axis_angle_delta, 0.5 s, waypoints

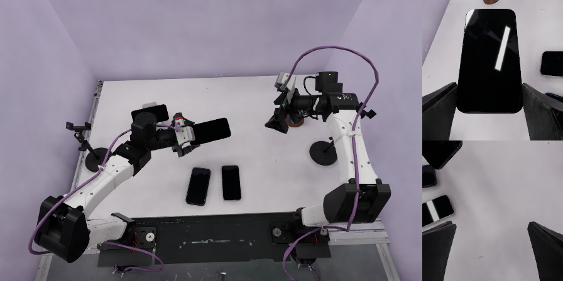R 326 -205 286, 42 77 -49, 90 -43 10, 86. L 287 53 226, 35 -90 -25, -88 -23 -41, 71. Camera -185 7 963, 52 -1 -85, -3 -100 -1

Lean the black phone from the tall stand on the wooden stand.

right position: 0.3 6.4 -2.5; rotation: -0.41 -0.39 0.82 39.0; gripper: 8.7
left position: 0.0 0.0 0.0; rotation: -0.45 -0.89 -0.02 0.1; gripper: 3.1
